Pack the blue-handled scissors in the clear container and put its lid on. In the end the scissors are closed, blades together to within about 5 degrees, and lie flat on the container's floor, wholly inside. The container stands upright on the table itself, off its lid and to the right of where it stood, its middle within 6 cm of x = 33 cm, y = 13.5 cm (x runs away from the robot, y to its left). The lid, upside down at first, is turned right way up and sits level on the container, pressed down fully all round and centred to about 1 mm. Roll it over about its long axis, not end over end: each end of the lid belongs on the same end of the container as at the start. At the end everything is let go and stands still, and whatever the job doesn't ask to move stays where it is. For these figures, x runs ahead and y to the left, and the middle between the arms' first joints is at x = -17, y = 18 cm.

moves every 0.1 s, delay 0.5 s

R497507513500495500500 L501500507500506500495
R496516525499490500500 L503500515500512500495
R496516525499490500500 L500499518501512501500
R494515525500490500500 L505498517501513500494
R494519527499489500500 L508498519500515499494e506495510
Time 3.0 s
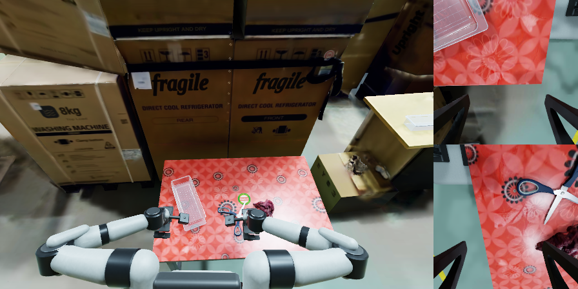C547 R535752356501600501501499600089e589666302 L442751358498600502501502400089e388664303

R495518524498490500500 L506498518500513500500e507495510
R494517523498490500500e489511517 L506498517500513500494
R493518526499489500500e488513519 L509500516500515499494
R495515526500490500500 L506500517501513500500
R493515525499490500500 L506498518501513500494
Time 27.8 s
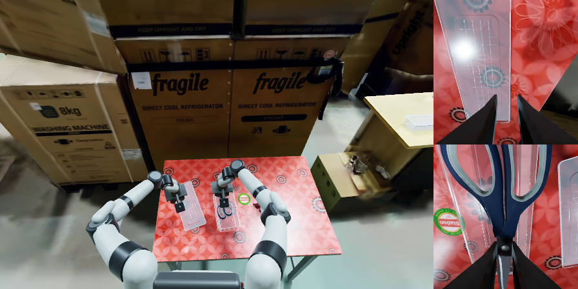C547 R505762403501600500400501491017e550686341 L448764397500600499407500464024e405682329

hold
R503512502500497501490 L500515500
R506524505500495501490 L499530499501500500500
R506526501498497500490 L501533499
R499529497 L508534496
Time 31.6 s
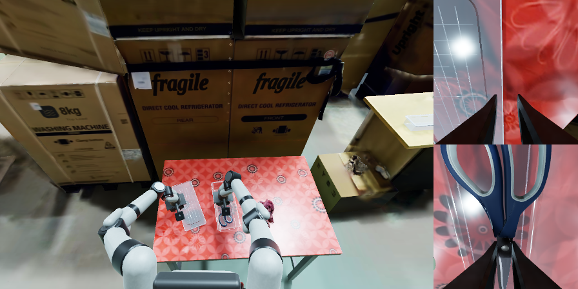C547 R506788405498600499401498487017e535699342 L445787397500600501407500463024e410694330

L500500500
L500500500
hold
L500500499
hold
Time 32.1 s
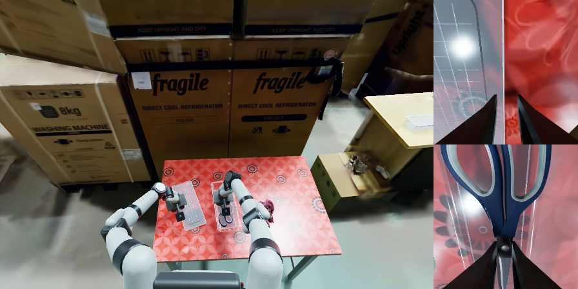C547 R506788405498600499401498487017e535699342 L446789398500600501407501463024e411695331

hold
R500500500500500500516 L499499500501500500476
R500500500500500500516 L499499500501500500476
R500500500500500500514 L498500499500500500490
L497501499
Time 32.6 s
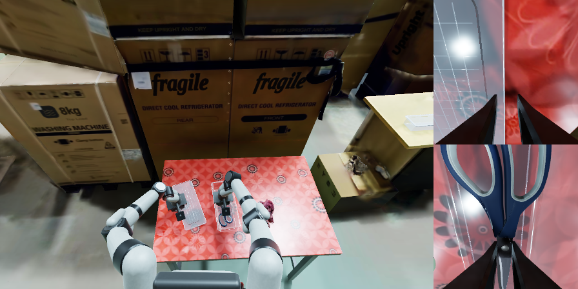C547 R506788405498600499401498487017e535699342 L446789399500600502407501464024e412695331

L498500499
L497500499
L499500500
hold
hold
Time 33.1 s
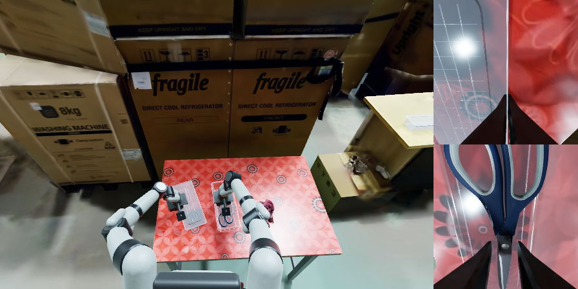C547 R506788405498600499401498487030e535699342 L447788399501600502407502464001e412695331

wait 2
R500493500
R500486500
R505473503
R507463506
R507467507503501498500
R508471506502501498500
R507472502e512477500
R507474502505505504500
R505476503509509510500
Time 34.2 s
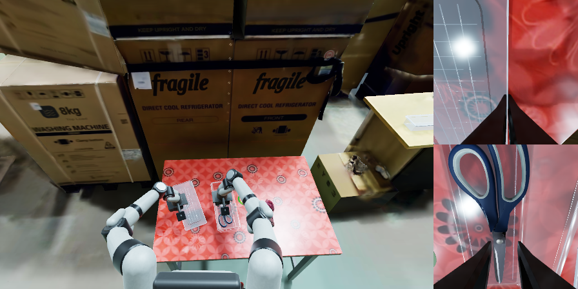C547 R504782402496600496401495486030e539696342 L447788399501600502407502464001e412695331

R514483497508511512500 L500487500
R516487494507511513500 L500474500
R513489489506510513500 L498465501
R510491486506510514500 L494462505
R510493488506511514500 L495466502
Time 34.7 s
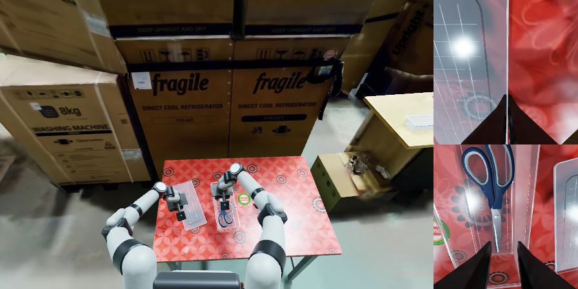C547 R503767403490599502401490489030e550688340 L447788399501600502407502464001e411695331

R511496489506511513500 L497469500
R509497489506510513500 L501471501
R507497489506510514500 L504472502
R509497490506510513500 L508474503501497502499
R509497490506510513500 L511476502501495501499
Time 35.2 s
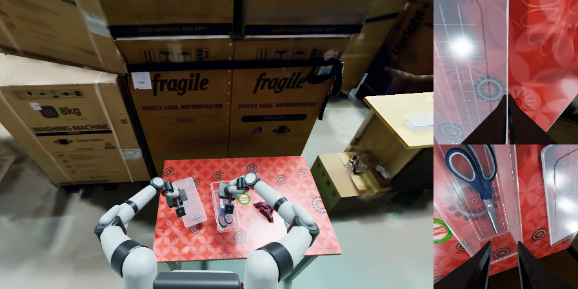C547 R506758401468593520406467503030e572686327 L448776398502600501407503464001e408689330

R508496490507510513500 L515479503500494501499
R508497490507510513500 L516481503500493501499
R508497489506510513505 L523483504500493501499
R508496489506510513505 L529484503500494500499
R507495490506510514500 L532485504500494500499
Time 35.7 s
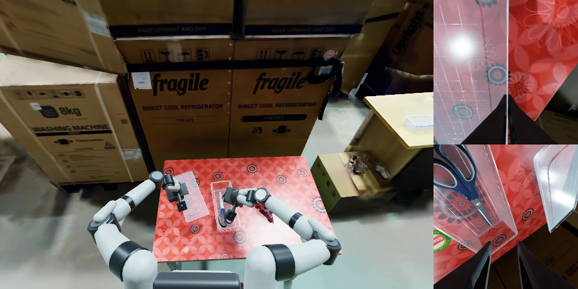C547 R508754396450578538419442513030e584685314 L451763399502600501408502461001e406682330

R506496490506509514500 L536485503500495499499
R506496489506509513500 L536485503500495499499
R505495489506510514500 L535485503500495500499
R505495489506510514500 L535484502500495500499
R506496489506510514500 L536484502500495499499
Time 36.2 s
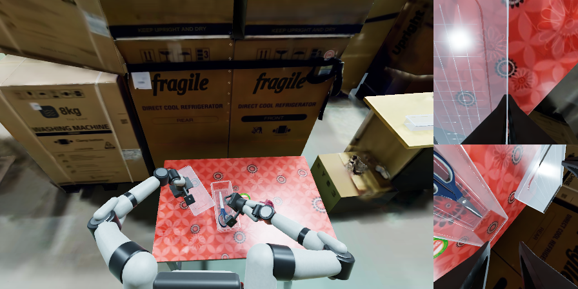C547 R510750393442560555437424516034e589684305 L456756401499600501415500448001e407679330

R506495490506510514500 L536484502500495499499e519490511
R505495490506510514500 L535485502500495500499e521488511
R503498493503506508500 L524488503
R502500493502505507500 L521489502501498499499
R503495495504506509500e501517489 L519492501499496500499
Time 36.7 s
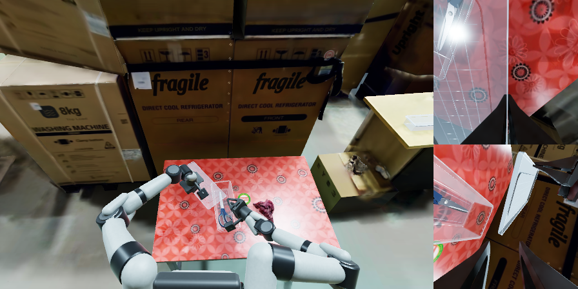C547 R513746389440536571461409513034e591686299 L469750404499600501423500436001e413679334

R503496494504506509500e502526482 L522490500499497500499
R503502493501504505500 L519491499e513489505
R502507491500503504500 L516492499500500499499e511487504
R502501495502504504500 L513493502501499500499
R501500495502504505500 L516493502501499499499
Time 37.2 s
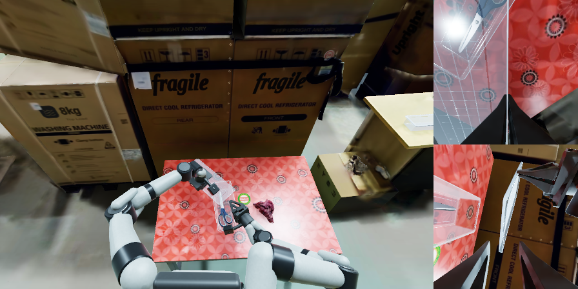C547 R515742385445515582483402506034e592692295 L480745406499600501430500429001e420675338

R500501495500502504500 L516495499500499499499
R500500496501502503500 L513495499
R500498497501502503500 L512494500e509491502
R499499496501502504500 L512494499500500500499e510489502
R500499497501502504500 L513493500
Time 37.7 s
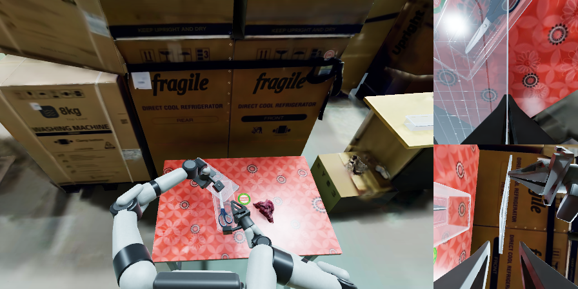C547 R516741383450505587493400502034e592701289 L485743406499600500433499425001e424672340

R499499497501501503500 L513494499501500499499
R498500497 L510497498
R498499498 L508498498
R499498499 L508498498
R499498500 L508498498
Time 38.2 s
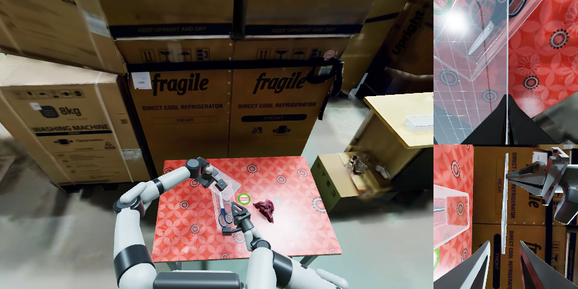C547 R517741382454501589498400500034e591706284 L487742407499600499436499424001e427671341

L507498498
L505499499
L503499499
hold
hold
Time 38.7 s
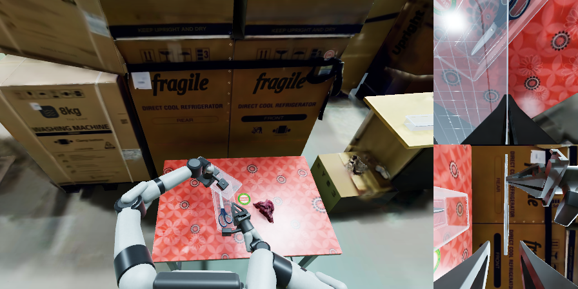C547 R517741382454500589500400500034e591708282 L488741407499600500436499423001e428670341

hold
hold
R497499506
R494499511
R493500514499501499493
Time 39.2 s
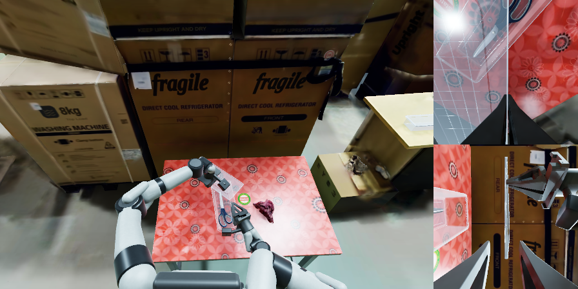C547 R516741382454500589500400500034e590709282 L490740406500600500436500423001e428670341

R494499513499501499493
R495499511e492516497
R498501507e493514494
R498502505499500500495
R496505503498500500495
R497503505
R498503505
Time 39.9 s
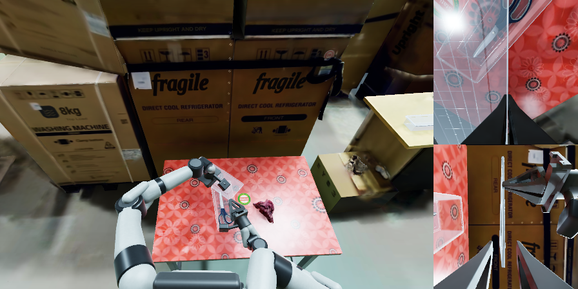C547 R513739386454498589501400499028e588714283 L490740406500600500436500423001e428670341

R498502506e494510496
R498501506e493511496
R499502504
R499504501498500499477
R500504500498500499477
